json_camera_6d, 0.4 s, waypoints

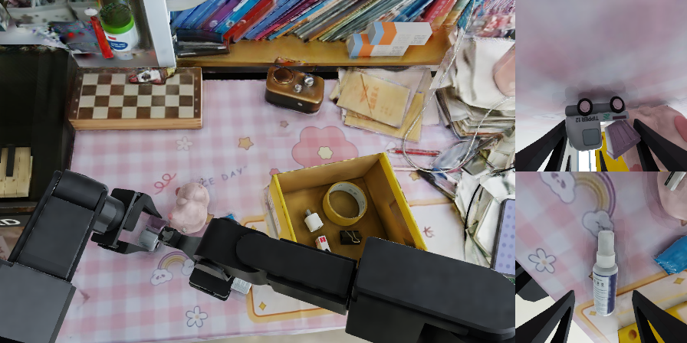R -66 179 696, -8 43 90, 38 -82 43, 59. L -210 117 744, 50 44 75, 29 -90 33, 64. Camera 772, 8 -42 -90
{"right": {"position": [-0.066, 0.179, 0.696], "rotation": [-0.922, -0.376, 0.094, 0.378, -0.820, 0.430], "gripper": 0.059}, "left": {"position": [-0.210, 0.117, 0.744], "rotation": [-0.815, -0.052, 0.578, 0.291, -0.898, 0.330], "gripper": 0.064}}

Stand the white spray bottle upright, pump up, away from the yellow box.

{"right": {"position": [-0.065, 0.179, 0.697], "rotation": [-0.921, -0.379, 0.095, 0.381, -0.821, 0.425], "gripper": 0.060}, "left": {"position": [-0.210, 0.117, 0.744], "rotation": [-0.806, -0.050, 0.590, 0.293, -0.900, 0.324], "gripper": 0.080}}
